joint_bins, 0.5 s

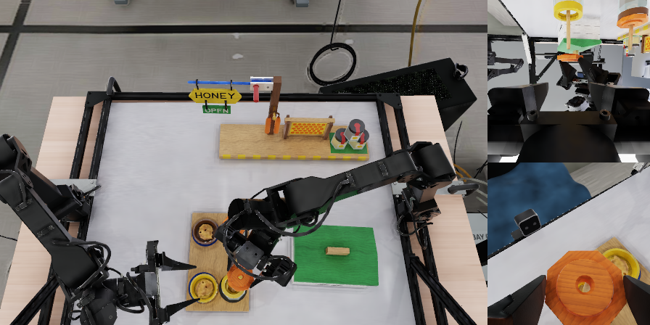R joints 14 111 91 -34 -27 -32, -192 5 169, -57 41 -71, 58 81 0, 56. L joints -51 89 53 6 -57 -26, -215 106 208, 16 -95 -27, 99 16 1, 59. Camera -314 8 1000, 43 -1 -90, 0 -100 1

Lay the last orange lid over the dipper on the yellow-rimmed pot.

129 141 135 134 128 129 145 128 128 128 128 128 128 192
